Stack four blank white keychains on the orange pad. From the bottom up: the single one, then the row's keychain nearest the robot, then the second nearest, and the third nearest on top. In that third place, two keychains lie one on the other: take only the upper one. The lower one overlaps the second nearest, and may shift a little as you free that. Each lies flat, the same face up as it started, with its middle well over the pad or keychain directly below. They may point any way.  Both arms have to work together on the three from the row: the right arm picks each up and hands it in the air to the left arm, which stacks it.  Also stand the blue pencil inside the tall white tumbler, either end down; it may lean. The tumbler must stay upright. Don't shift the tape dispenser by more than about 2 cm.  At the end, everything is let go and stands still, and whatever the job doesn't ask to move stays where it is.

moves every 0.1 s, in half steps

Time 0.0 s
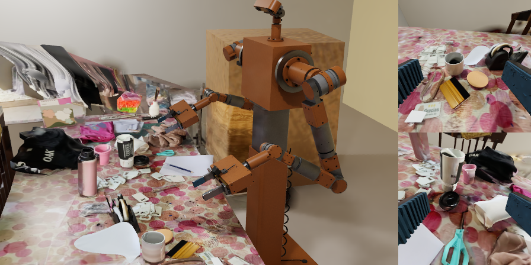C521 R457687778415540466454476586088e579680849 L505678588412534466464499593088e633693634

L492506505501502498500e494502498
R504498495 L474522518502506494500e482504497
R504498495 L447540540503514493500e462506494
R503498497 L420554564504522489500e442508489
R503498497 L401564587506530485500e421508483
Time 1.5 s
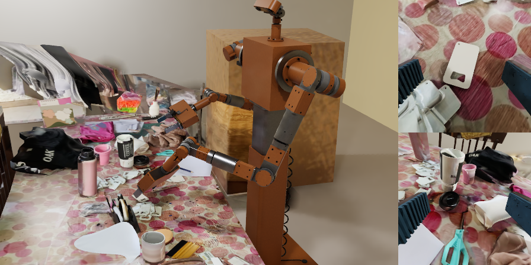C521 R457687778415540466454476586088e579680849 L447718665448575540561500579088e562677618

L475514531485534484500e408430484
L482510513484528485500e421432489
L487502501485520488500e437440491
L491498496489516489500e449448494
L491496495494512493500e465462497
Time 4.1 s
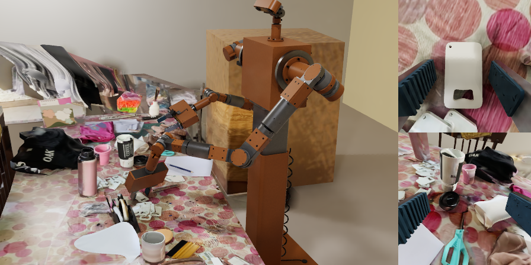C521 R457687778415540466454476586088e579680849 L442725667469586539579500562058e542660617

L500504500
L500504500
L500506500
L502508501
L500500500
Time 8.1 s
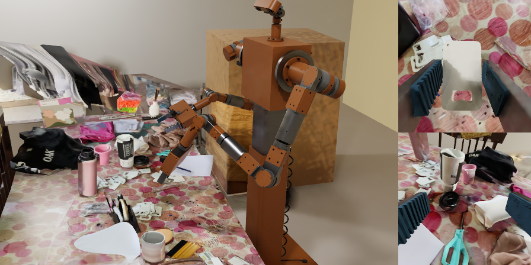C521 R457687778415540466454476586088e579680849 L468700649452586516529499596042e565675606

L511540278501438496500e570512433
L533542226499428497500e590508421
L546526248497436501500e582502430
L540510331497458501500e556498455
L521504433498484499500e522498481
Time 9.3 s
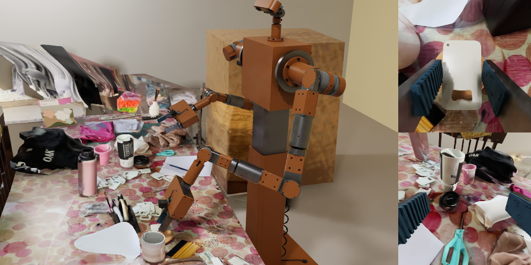C521 R457687778415540466454476586088e579680849 L471718591451586490478499598042e582677592

L491552495e500506511
L498510499
hold
hold
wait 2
L500500500500500500516
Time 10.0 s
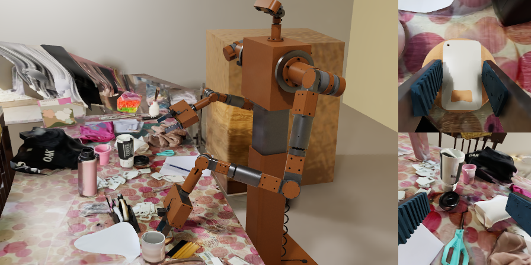C521 R457687778415540466454476586088e579680849 L471723591452587490478499598045e583678594

L500500500500500500516
L500500500500500500509
hold
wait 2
L512470502
L524440505
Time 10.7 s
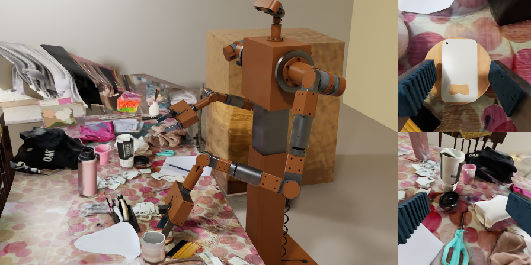C521 R457687778415540466454476586088e579680849 L473719592452587490479500598057e583678593

L537432510
L547434511
L528464506
L506490500
hold
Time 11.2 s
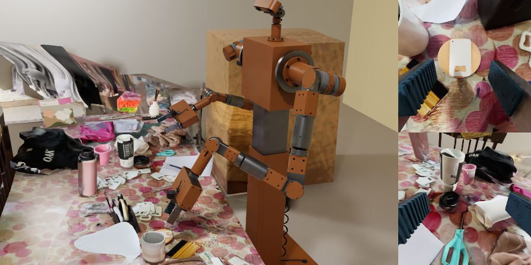C521 R457687778415540466454476586088e579680849 L479707594451586490479499598057e585677591

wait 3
R500504500499502497500e500502496
R497512497498506493500e493512480
R493522489496510488500e485524460
R490528481494514483500e477532442
R490532477491520478500e468538426
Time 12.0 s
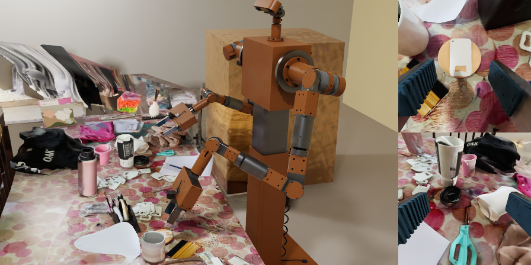C521 R456692776417549472460483590088e576685840 L479707594451586490479500598057e585677591

R492532469488524474500e460540412
R494526464486524474500e457536405
R501520458486526474500e453530399
R507512453486526474500e452524396
R509504452485526473500e449516397
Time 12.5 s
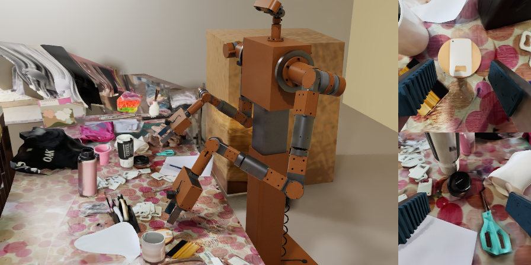C521 R457700766428568485482502598088e564693815 L479707594451586490479500598057e585677591

R514498452486524474500e449510402
R518492453489520479500e457502415
R517488460489518483500e466498432
R513488471492514488500e474496450
R509492482495508492500e486498469
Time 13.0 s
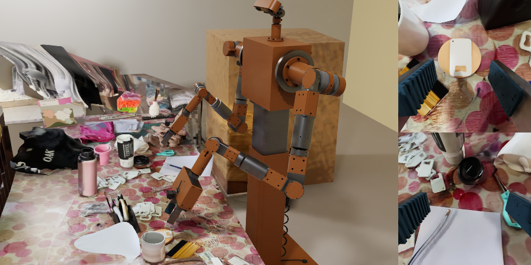C521 R462698757439578490500513599088e555694796 L479707594451586490479500598057e585677591

R503496493e494498487
hold
hold
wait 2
R499510497499502497500e496500499
R494532493495512485500e479498483
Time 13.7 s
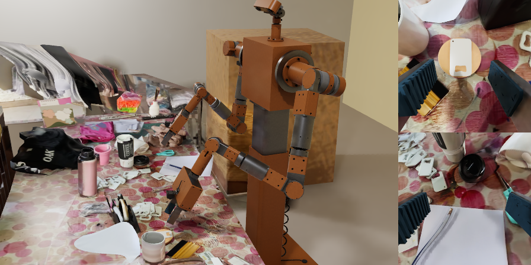C521 R462700756442581491504514599088e552693793 L479707594451586490479500598057e585677591

R490556486490526469500e452494463
R490566475488534457500e431488444
R496564466491540452500e422480436
R507552458493542450500e420474435
R515534454495538451500e423470437
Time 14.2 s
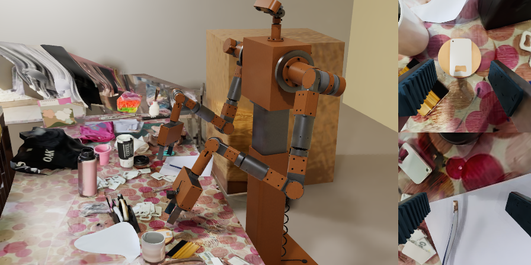C521 R463716748478598498544512589088e536689780 L479707594451586490479500598057e585677591

R518520458499532457500e435468446
R516506463500526466500e448472457
R512498475501514481500e469482473
R504498491500504494500e489492489
hold
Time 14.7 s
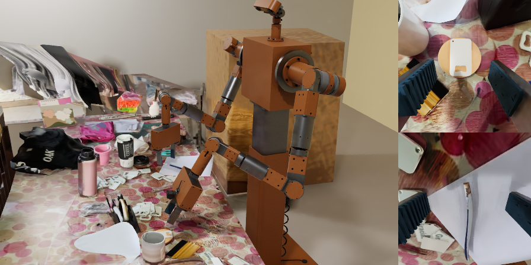C521 R465717741499600499559501581088e525684771 L479707594451586490479500598057e585677591

hold
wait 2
R500506500500500500494
R500510500500500500494
R502512501500500500487
R502512501500500500487
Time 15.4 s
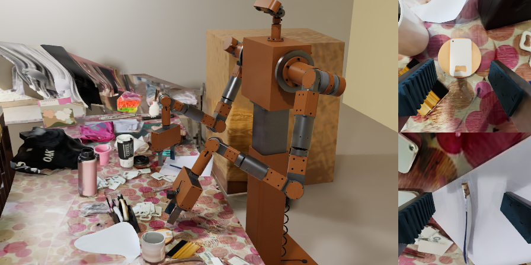C521 R465719742499600500559501581074e526684772 L479707594451586490479500598057e585677591

R502510501500500500487
R502508501500500500487
R502508501500500500487
R502508501500500500487
R502508501500500500487
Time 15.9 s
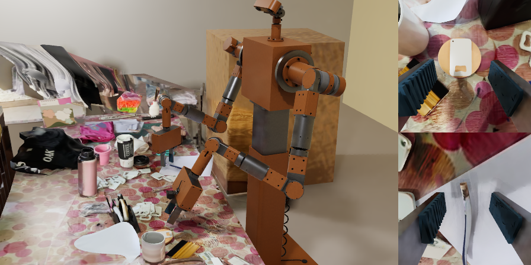C521 R466721742499600500558501581047e528685772 L479707594451586490479500598057e585677591

R500508500500500500487
R500508500500500500487
R501508503500500500487
R502508501500500500488
R500508500500500500493
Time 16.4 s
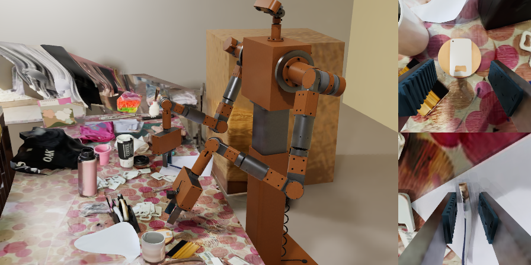C521 R466723742499600499558501581023e529685773 L479707594451586490479500598057e585677591

R500508500
R499504502
R500502500500500500494
R500502500500500500494
R500502500500502500489
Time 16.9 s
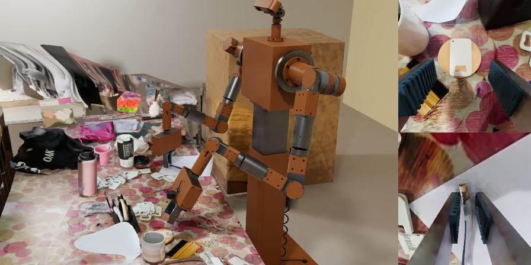C521 R466724741499600499558501581014e529685773 L479707594451586490479500598057e585677591

R500500500500502500490
R500500500500500500494
R500500500500500500494
R500500500500500500495
R500488500499496504504
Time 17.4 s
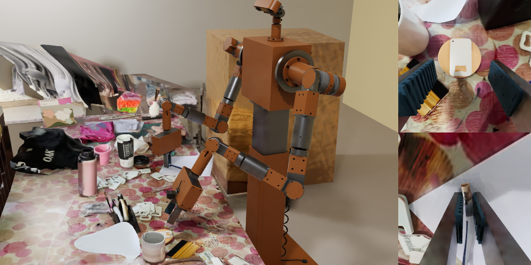C521 R466724741499600499559501581010e529685773 L479707594451586490479500598057e585677591

R500476500497492507500
R496458500494484515500
R494446500492476522500
R494444500490474526500
R493444502490474526500
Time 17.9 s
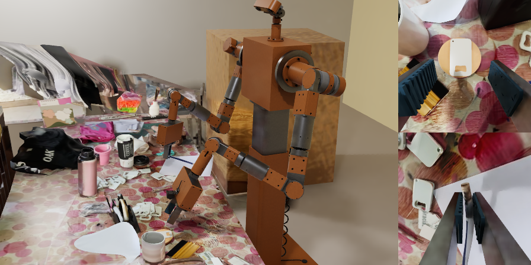C521 R465712741482598490541517590010e531688777 L479707594451586490479500598057e585677591

R489444502490476526500
R489446502490474526500
R487444501488474525500
R484444503488476525500
R480446501490476526500
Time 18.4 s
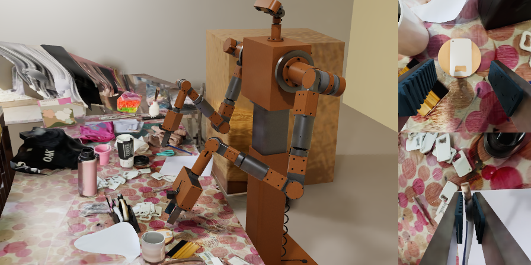C521 R462696741464589473512533594010e532690786 L479707594451586490479500598057e585677591

R480448501490474526500
R478446502490474526500
R477448504491476524500
R473448503490476526500
R471448502490476526500
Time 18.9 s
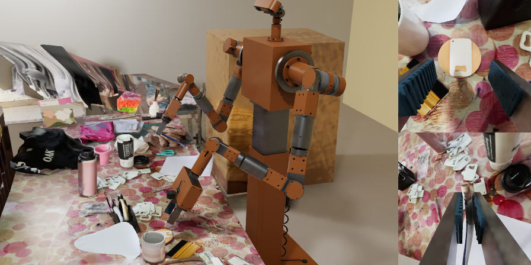C521 R456682740453575454479541589010e529691795 L479707594451586490479500598057e585677591

R471450502490474526500
R469450503490474526500
R466452504491476524500
R464454504490476526500
R465456502490476526500
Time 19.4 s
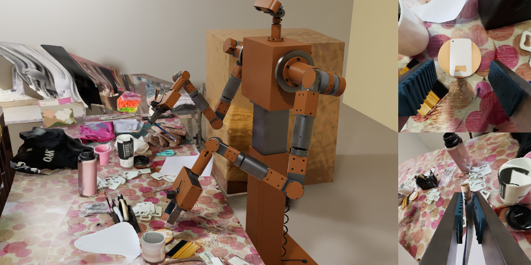C521 R449669740450558436451541577010e525691805 L479707594451586490479500598057e585677591

R463456503491476524500
R463456503491474524500
R463458503489474524500
R458460503488476525500
R456460503490476526500
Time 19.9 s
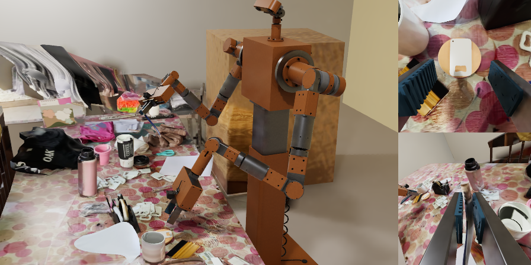C521 R438657740457538418423531555010e518688814 L479707594451586490479500598057e585677591

R456462503491476524500
R454462502489476524500
R452462501488474525500
R452464501490476526500
R452466501491476524500
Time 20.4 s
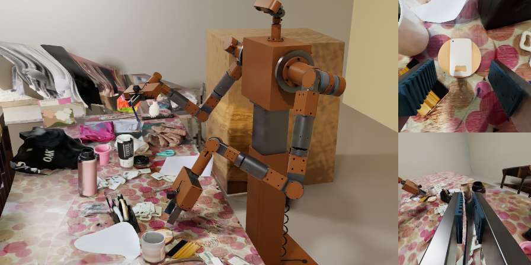C521 R427648740470522407407516534010e507684815 L479707594451586490479500598057e585677591

R452468501491474524500
R460470500490478522500
R468476501491482518500
R483486500496490509500
R494494500
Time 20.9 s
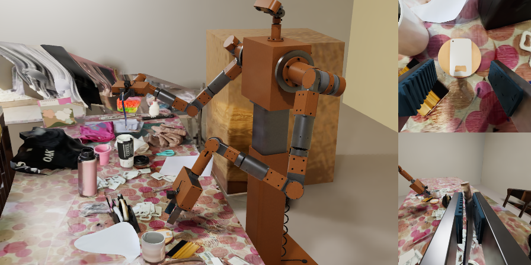C521 R417641741484510402401501516010e494676813 L479707594451586490479500598057e585677591

hold
hold
hold
R497516501e506504500
R491562501e522514500
R487612499e536524496
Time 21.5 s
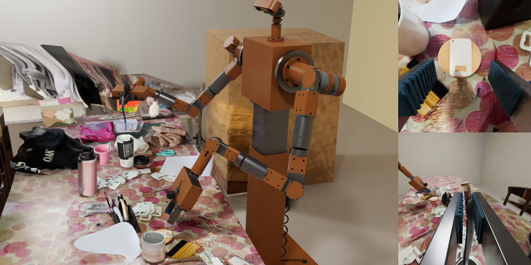C521 R416650741485511402401500516010e497678813 L479707594451586490479500598057e585677591

R494648500e546528496
R504658500e550528498
R513640499e543524499
R513590499e529514498
R506540500e513506499
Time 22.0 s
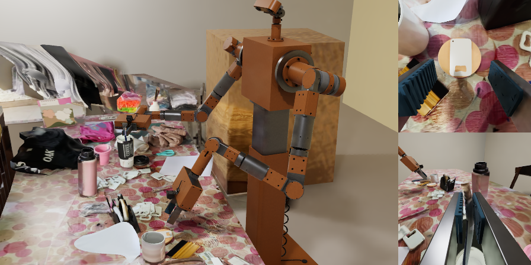C521 R418684741485511402401502515010e507684813 L479707594451586490479500598057e585677591

R502506501
hold
hold
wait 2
R500510500
R500520500
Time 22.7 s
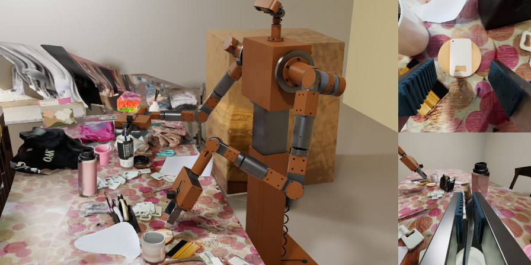C521 R418684741485511402401501515010e507684813 L479707594451586490479500598057e585677591

R500514500500500500531
R500504500500500500531
R500500500500500500522
R500500500500500500510
hold
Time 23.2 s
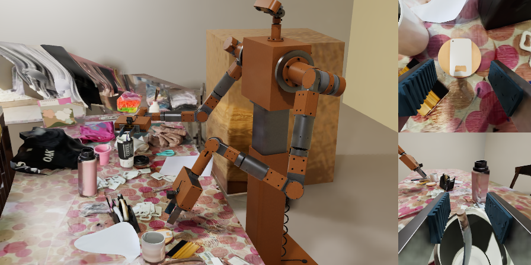C521 R418686741485511402401501515040e507684813 L479707594451586490479500598057e585677591

hold
hold
R503468514500500500518
R504436529500500500518
R515442512507496505509
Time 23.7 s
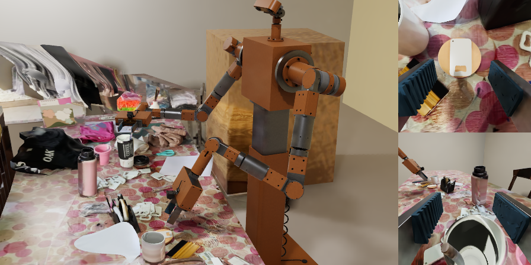C521 R418680743484511402401502516058e507684814 L479707594451586490479500598057e585677591

R528456487512492507500
R551450466521486508500
R572442452529480509500
R563448458524480509500
R546460468521484508500
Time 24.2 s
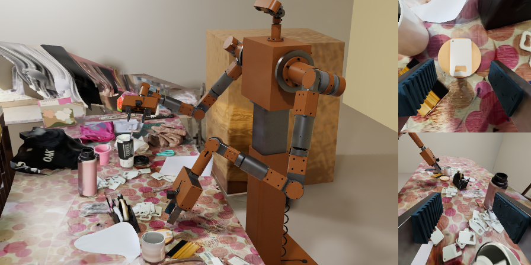C521 R432665735496528404400492502058e502681816 L479707594451586490479500598057e585677591

R523478483513492505500
R504494495
hold
hold
hold
R505510491502496501500e500500496
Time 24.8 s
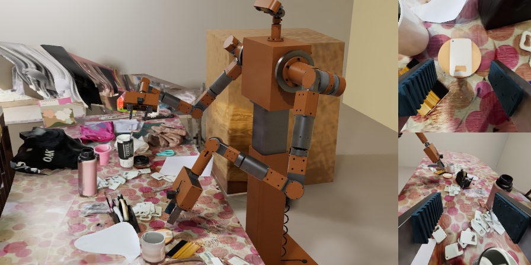C521 R435662733499534406401490497058e499679815 L479707594451586490479500598057e585677591

R518540468514488503500e492498486
R535578441528478506500e484492475
R550608425539470510500e477490464
R562630425548462514500e472484455
R567638442556456517500e468480454
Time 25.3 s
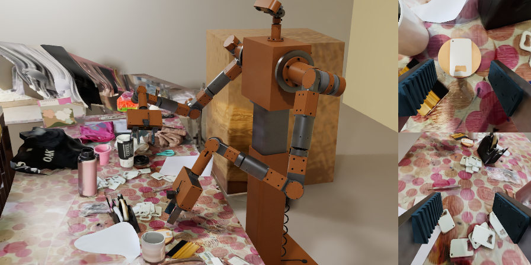C521 R445686719515560422405488473058e495678809 L479707594451586490479500598057e585677591

R559640469559454520500e466476453
R545628494557454524500e468476454
R529612513555458523500e471476457
R514586526548464520500e476476463
R502558529537474516500e480482473
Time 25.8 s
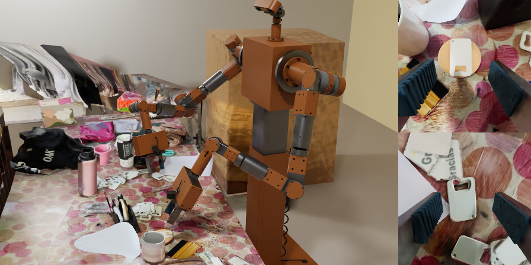C521 R455719718521593471426496433058e487671797 L479707594451586490479500598057e585677591

R499532519522484508500e489488485
R500508506507494503500e496496494
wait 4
R498504499
R498506499
R497506501
